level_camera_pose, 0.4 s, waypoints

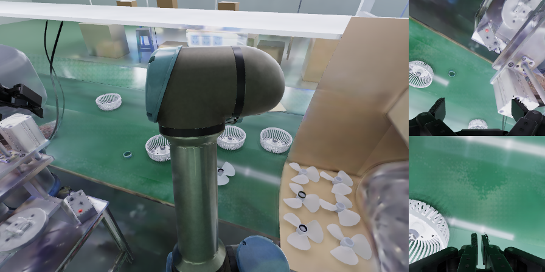R -14 601 800, 15 92 36, -98 10 15, 8. L -461 271 425, -10 87 49, -97 1 -23, 88. Camera 700, 0 62 78, 100 0 0
R496650450515592536402510515008 L385568356490587549403501477088

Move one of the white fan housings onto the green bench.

R516649460515592536402510515036
